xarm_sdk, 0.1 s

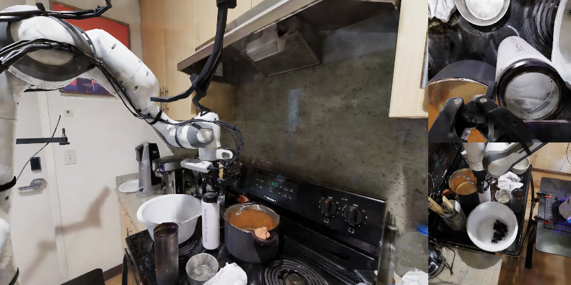R 564 59 202, 1 -2 -100, -13 99 -2, 72. Camera 145 -452 518, 64 75 -12, 76 -65 0
arm.set_servo_cartesian([564.4, 59.2, 202.1, -179.0, 0.2, -172.6])
arm.set_gripper_position(717)

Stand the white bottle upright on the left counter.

arm.set_servo_cartesian([566.3, 52.5, 259.5, -179.6, -0.3, -171.5])
arm.set_gripper_position(313)
